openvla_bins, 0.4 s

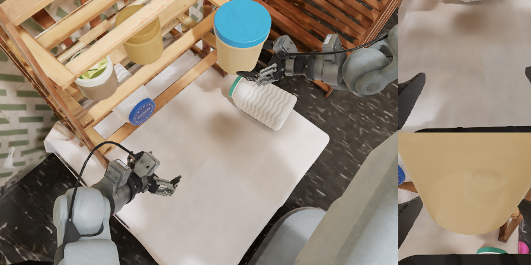R 119 -194 906, -81 -21 55, 45 -81 36, 99. L -87 86 914, 45 -21 87, 77 58 -26, 100. Camera 1057, 0 -41 -91

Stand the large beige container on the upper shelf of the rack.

124 88 116 129 136 147 148 128 128 128 128 128 128 254
